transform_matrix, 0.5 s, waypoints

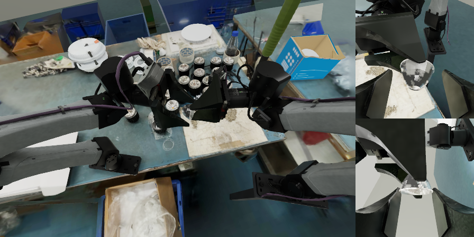R 134 15 235, -15 99 -1, -1 -2 -100, 47. L 131 33 237, -10 -100 0, -100 10 1, 76. Camera -89 0 571, 49 15 -86, 16 -98 -8
right matrix: 0.988 -0.007 -0.153 0.134 0.153 -0.015 0.988 0.015 -0.009 -1.000 -0.014 0.235; gripper: 0.047
left matrix: 0.006 -0.995 -0.099 0.131 -0.005 0.099 -0.995 0.033 1.000 0.006 -0.004 0.237; gripper: 0.076

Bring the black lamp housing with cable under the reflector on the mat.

right matrix: 0.986 -0.119 -0.121 0.130 0.103 -0.148 0.984 -0.028 -0.135 -0.982 -0.134 0.224; gripper: 0.041
left matrix: 0.043 -0.972 0.232 0.209 -0.077 -0.235 -0.969 0.129 0.996 0.024 -0.085 0.218; gripper: 0.087
